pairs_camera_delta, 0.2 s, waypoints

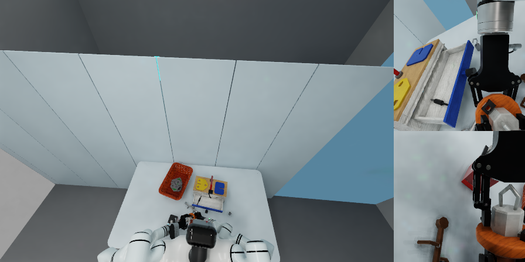R -14 647 1152, -56 21 80, -9 -98 20, 30. L -56 642 1112, 70 7 71, 9 98 -18, 47. Camera 1340, 2 -68 -73

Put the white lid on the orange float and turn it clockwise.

R: position x=+1 y=-1 z=+1 rotation rx=+0.1 ry=+0.4 rz=-0.1 grip=-29 | L: position x=-30 y=-3 z=-30 rotation rx=+0.1 ry=-0.3 rz=+0.6 grip=+1
